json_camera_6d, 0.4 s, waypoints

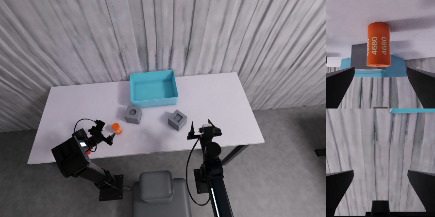R 195 73 903, -12 -84 53, -99 11 -6, 84. L -330 140 1065, 43 -32 85, -86 -43 27, 77. Camera 1072, -2 -52 -86
{"right": {"position": [0.195, 0.073, 0.903], "rotation": [0.008, 0.536, 0.844, -0.993, 0.105, -0.058], "gripper": 0.084}, "left": {"position": [-0.330, 0.140, 1.065], "rotation": [-0.276, 0.845, 0.457, -0.861, -0.428, 0.273], "gripper": 0.077}}

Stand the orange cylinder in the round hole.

{"right": {"position": [0.195, 0.073, 0.903], "rotation": [0.008, 0.536, 0.844, -0.993, 0.105, -0.058], "gripper": 0.084}, "left": {"position": [-0.305, 0.128, 1.108], "rotation": [-0.265, 0.851, 0.453, -0.862, -0.420, 0.285], "gripper": 0.077}}
